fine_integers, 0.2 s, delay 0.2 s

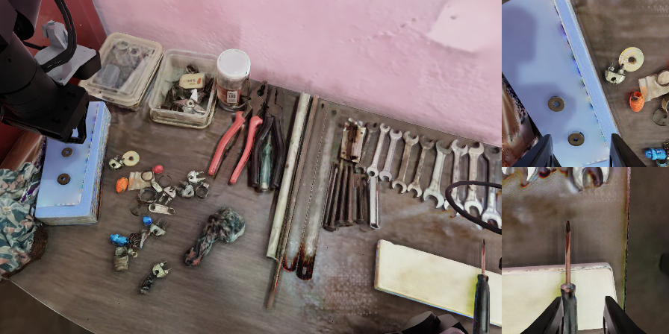R 99 -405 84, 13 -12 -98, -40 -91 6, 28. L 347 203 115, 8 1 -100, -40 -92 -4, 38. Camera 62 -8 561, 42 -9 -90, -11 -99 5
9945,-40481,8378,29748,-6204,2304,2801,34724,20323,11505,-30518,6327,-1206,3765

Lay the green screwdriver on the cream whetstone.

16143,-30701,10677,30592,-5625,1277,2932,35964,14668,8160,-28394,13295,3,3848
